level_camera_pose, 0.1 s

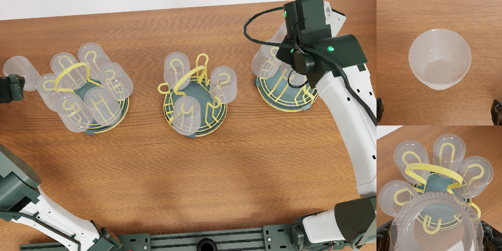R 259 622 398, 32 76 56, 86 0 -51, 68. L -522 770 409, -3 71 71, 100 0 4, 93. Camera 903, -2 94 34, 100 2 0
R565656350532576556586500449068 L370693352497571571600500504093

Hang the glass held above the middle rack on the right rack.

R564657350532576556586501449027 L370693353497571571600500504093
